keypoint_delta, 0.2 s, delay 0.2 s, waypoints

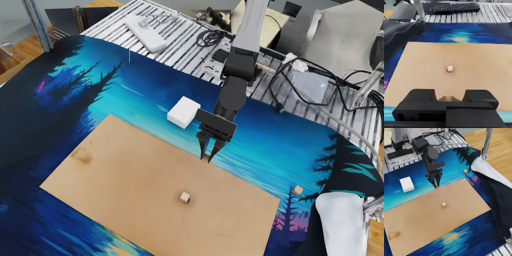R 103 605 365, -31 70 -64, -90 0 44, 16. Camera 680, 8 79 60, 99 -10 0

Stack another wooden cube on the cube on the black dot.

R446506414498500504526499487
